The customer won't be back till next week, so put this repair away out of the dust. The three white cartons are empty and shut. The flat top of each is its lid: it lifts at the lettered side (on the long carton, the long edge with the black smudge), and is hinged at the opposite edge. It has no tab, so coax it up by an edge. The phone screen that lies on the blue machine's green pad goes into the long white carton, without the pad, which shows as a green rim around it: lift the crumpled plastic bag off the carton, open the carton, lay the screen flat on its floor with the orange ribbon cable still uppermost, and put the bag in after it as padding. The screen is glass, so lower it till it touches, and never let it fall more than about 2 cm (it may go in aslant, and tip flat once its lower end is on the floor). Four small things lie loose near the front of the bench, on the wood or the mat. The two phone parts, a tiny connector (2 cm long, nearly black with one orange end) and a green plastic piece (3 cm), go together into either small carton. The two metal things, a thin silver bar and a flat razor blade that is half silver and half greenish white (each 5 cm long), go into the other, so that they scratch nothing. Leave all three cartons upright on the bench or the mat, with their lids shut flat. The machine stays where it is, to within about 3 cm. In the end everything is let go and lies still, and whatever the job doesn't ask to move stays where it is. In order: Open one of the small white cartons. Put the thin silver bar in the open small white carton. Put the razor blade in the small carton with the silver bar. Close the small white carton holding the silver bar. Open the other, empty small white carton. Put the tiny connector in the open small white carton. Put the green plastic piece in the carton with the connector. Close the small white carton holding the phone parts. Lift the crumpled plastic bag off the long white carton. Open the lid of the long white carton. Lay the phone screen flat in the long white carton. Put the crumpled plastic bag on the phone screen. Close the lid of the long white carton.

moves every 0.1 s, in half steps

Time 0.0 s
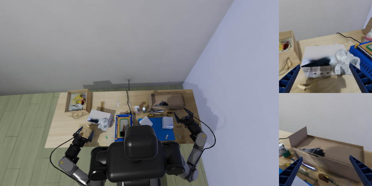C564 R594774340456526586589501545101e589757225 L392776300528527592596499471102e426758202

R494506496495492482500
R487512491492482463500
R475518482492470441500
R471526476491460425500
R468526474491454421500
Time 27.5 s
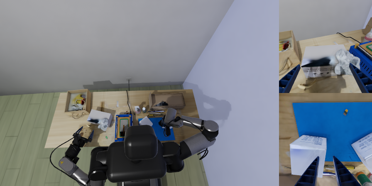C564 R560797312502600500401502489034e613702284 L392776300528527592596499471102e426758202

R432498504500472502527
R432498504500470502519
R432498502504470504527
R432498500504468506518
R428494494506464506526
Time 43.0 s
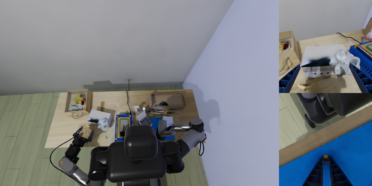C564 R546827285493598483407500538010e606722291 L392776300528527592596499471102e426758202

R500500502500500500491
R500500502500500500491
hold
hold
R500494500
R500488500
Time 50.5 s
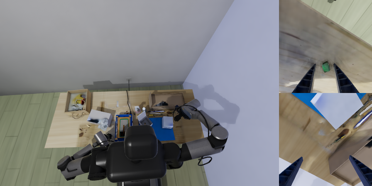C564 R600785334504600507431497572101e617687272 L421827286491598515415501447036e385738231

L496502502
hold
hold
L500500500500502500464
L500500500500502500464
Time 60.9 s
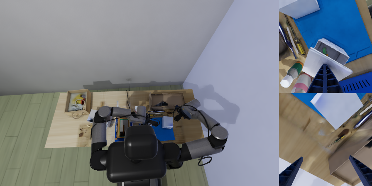C564 R600785334504600507431497572101e617687272 L522793317525597503464512407000e443709311

L519546479
L521538481
L515528489
L506520492
L502514496
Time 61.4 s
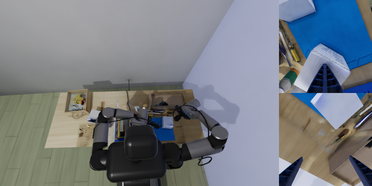C564 R600785334504600507431497572101e617687272 L525802313524597503464512407000e448714310

L502512496
L500496498
L500484498
L500484498
L502494502
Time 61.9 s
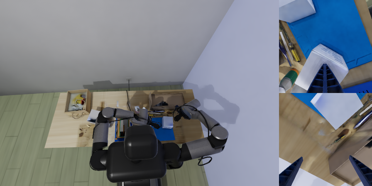C564 R600785334504600507431497572101e617687272 L525800313525597503464512407000e448713310

Le500510498
hold
hold
hold
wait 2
L482482501500504502514
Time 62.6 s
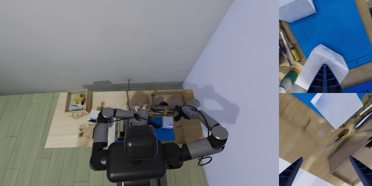C564 R600785334504600507431497572101e617687272 L525800313525597503465512407000e448714310

L462466502500508504507
L421464511500516506516
L389472511500522506511
L375480514500522508523
L377484510498524508517
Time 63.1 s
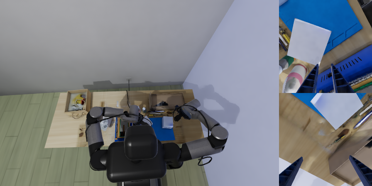C564 R600785334504600507431497572101e617687272 L501793315519598497446508416030e428707309

L377484510498522508524e404486470
L375484508500522508517e406486464
L377484506500522508524
L375482506502522508516
L373482506502520506522
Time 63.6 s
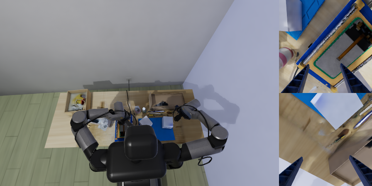C564 R600785334504600507431497572101e617687272 L472789317511599494430504429064e407702300

L372482504504520506515
L370484504503520508518
L370484502503520508512
L368488502506520506514
L368492500506520506509
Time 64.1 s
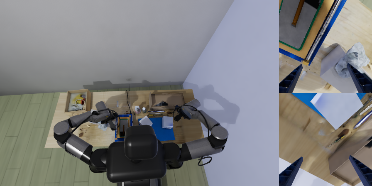C564 R600785334504600507431497572101e617687272 L436785318504600497414502448095e388694281

L378500498506516506508
L386508499506514506505
L432528498504506504500
L474544496
L496532496
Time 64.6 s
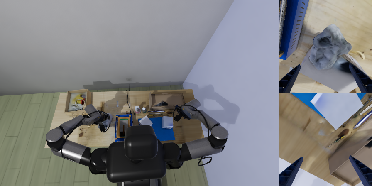C564 R600785334504600507431497572101e617687272 L418789318500600501410501455101e382692270

L498512496
hold
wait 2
L502518498500504500500
L504534496
L502538494
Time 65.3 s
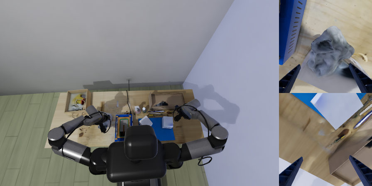C564 R600785334504600507431497572101e617687272 L418795318500600501410501457101e383695271

L500536496
L498520498500502500460
L498506498500502500460
L498500502500500500469
L498500500500500500484
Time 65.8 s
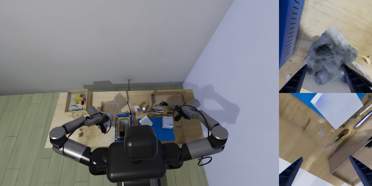C564 R600785334504600507431497572101e617687272 L418799318501600500409501458072e383696272

L500492500500500500484
L500484500500500500484
L498464502
L498448504
L500464506
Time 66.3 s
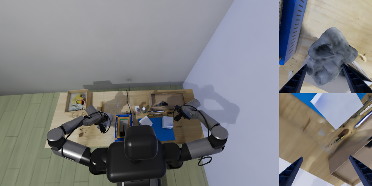C564 R600785334504600507431497572101e617687272 L418793317501600500410501457072e382694270

L500486506
hold
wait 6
L503484484494510504490
L508468470489522509490
L514486441483548513490
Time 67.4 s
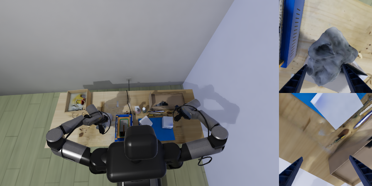C564 R600785334504600507431497572101e617687272 L419788313495600495405494470072e383692270

L517512413477570515490
L500550406481572511490
L483576413490570503490
L471596420494556498490
L468604432498544496490
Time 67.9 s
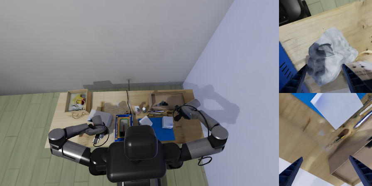C564 R600785334504600507431497572101e617687272 L417801295485599492404487527071e381696269

L475596450498526496490
L486588463496514496491
L495576484498506498491
L501566488498502500491
L504544494e504542502
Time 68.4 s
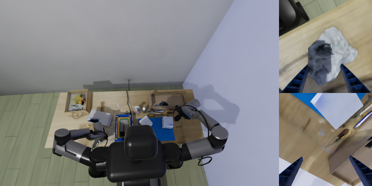C564 R600785334504600507431497572101e617687272 L413823289486599495409489540065e381707269

L502528492e500530496
L502512496498498500524
L502506496498500500524
L504504496500500498516
L512506493
